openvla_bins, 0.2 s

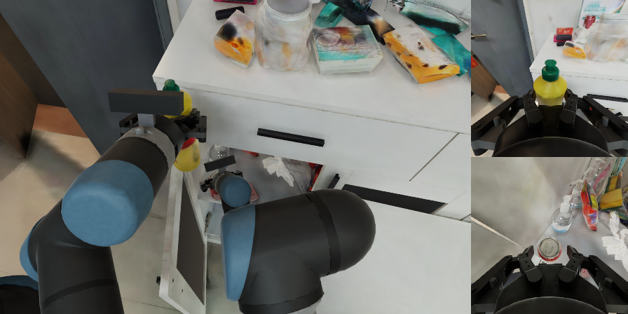R -60 75 1041, -22 -4 97, 94 -29 20, 74. L -109 -77 548, 6 -44 89, 100 7 -3, 58. Camera 1044, 0 -55 -84

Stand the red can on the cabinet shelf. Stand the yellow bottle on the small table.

128 128 127 128 129 128 224 128 128 128 128 128 128 55
